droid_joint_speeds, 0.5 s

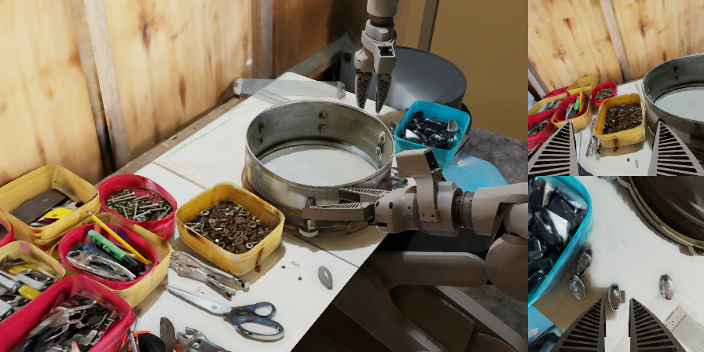R joints 9 -62 -109 -97 -1 1 73, 503 -299 61, 0 0 -100, 81 58 0, 36. L joints 166 39 -21 -166 -22 21 30, 366 263 194, 93 1 -36, -11 -95 -30, 119. Camera 49 1015 881, 40 -68 -61, -86 -51 0

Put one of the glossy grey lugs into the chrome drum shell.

[0.13, 0.04, -0.23, 0.03, 0.04, 0.05, -0.14, 0.72, 0.00, 0.00, 0.00, 0.00, 0.00, 0.00, 0.00, 0.01]
